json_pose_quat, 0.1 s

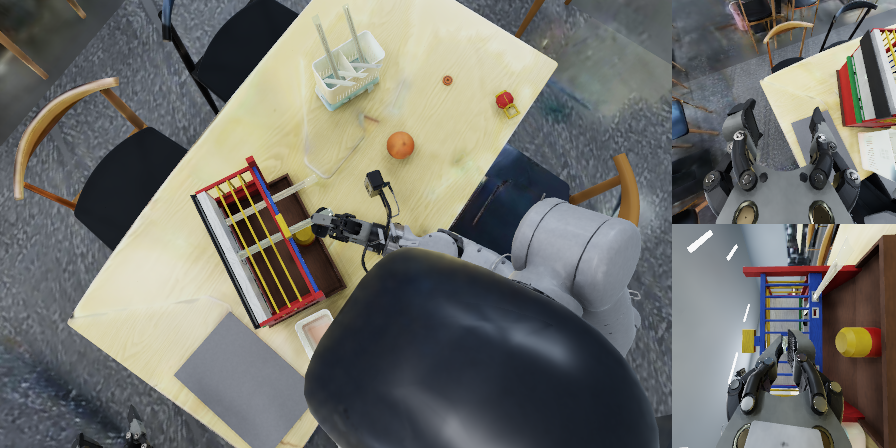R 338 -125 151, 95 33 1, 1 0 -100, 3. L 378 354 299, 80 -34 -50, -39 -92 0, 69. Camera 196 -3 1179, 10 -13 -99, -80 -60 0
{"right": {"position": [0.338, -0.125, 0.151], "rotation": [0.578, -0.574, 0.409, -0.411], "gripper": 0.003}, "left": {"position": [0.378, 0.354, 0.299], "rotation": [0.100, 0.849, -0.173, 0.489], "gripper": 0.069}}

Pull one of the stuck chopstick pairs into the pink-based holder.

{"right": {"position": [0.333, -0.135, 0.151], "gripper": 0.000}}
